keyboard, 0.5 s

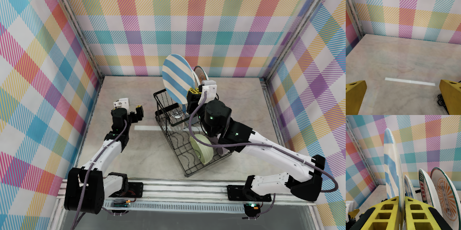R 73 533 436, -32 8 95, 94 20 29, 4. L -231 778 522, -3 37 93, 99 -9 7, 93. Camera 962, -1 85 53, 100 1 0

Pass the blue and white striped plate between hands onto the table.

R> d32 r12 s25 i6 q18 l4 x4 L> d63 r107 s59 i12 e24 l5 x48
